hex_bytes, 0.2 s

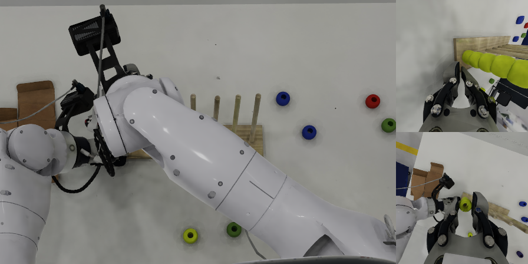R -126 818 386, -23 81 55, 92 0 38, 28. L -146 1034 344, 62 74 26, 77 -64 -1, 0. Camera 1052, 0 94 35, 100 0 0

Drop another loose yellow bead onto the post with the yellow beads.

807803803800800800DC0800800800800800800FFF
